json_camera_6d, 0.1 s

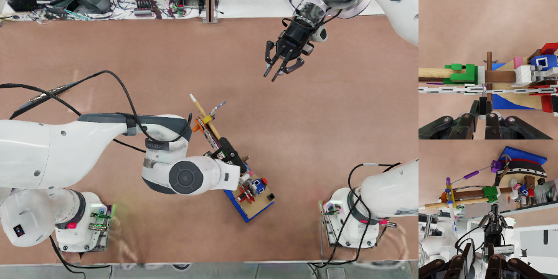R 195 -203 784, -54 83 13, 81 56 -18, 22. L 46 100 845, 28 5 96, 56 80 -20, 10. Camera 1042, -1 -34 -94
{"right": {"position": [0.195, -0.203, 0.784], "rotation": [0.223, -0.004, 0.975, 0.809, 0.558, -0.183], "gripper": 0.022}, "left": {"position": [0.046, 0.100, 0.845], "rotation": [0.779, -0.596, -0.196, 0.563, 0.802, -0.201], "gripper": 0.010}}

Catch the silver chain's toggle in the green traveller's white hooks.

{"right": {"position": [0.195, -0.203, 0.784], "rotation": [0.222, -0.004, 0.975, 0.810, 0.558, -0.182], "gripper": 0.021}, "left": {"position": [0.044, 0.097, 0.844], "rotation": [0.778, -0.596, -0.197, 0.565, 0.802, -0.195], "gripper": 0.000}}
